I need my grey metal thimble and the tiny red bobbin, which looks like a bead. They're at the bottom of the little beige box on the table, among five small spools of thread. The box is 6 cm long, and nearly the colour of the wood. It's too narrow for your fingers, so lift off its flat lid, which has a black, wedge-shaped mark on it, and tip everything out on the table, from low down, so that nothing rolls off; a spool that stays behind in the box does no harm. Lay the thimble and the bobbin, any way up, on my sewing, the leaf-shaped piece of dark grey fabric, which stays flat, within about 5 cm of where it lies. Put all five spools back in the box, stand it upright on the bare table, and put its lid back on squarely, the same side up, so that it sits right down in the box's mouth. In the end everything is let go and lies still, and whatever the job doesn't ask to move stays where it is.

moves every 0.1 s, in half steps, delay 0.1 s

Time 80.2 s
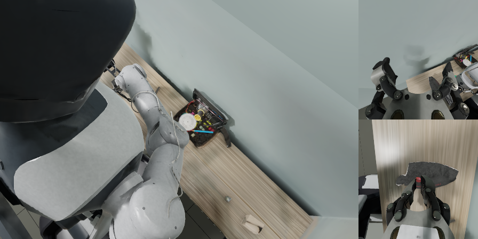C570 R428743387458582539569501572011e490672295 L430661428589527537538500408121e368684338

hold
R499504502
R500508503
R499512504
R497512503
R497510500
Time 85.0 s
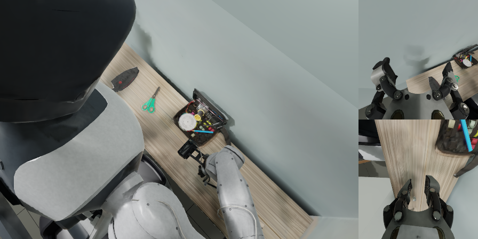C570 R527731281486598512565500576033e540642201 L430661428589527537538500408121e368684338

R588522396485500484500
R580530402483500486500
R570534407483500486500
R552540431489500491500
R539544446493500496500
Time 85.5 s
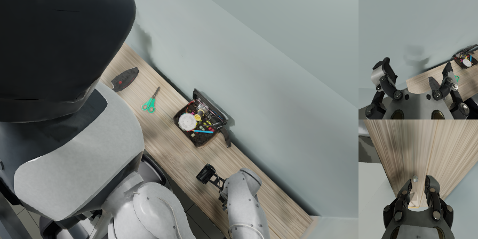C570 R548739259499600501564500577033e537632194 L430661428589527537538500408121e368684338

R518528470
R503510487
R496502502
R496502502
hold
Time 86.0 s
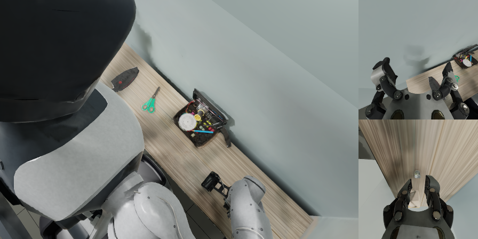C570 R549741256499600499564501577033e537632194 L430661428589527537538500408121e368684338

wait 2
R497506497
R497510497
R497512497
R498514499
R497514497
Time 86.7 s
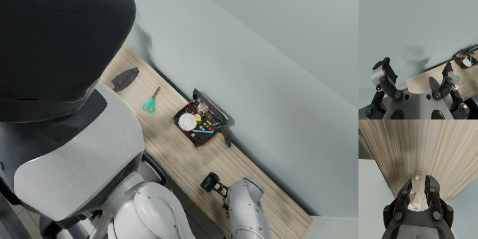C570 R549743256499600499564501577033e537633194 L430661428589527537538500408121e368684338

R498510499
R497510500
R500512500
R500514500
R500512500
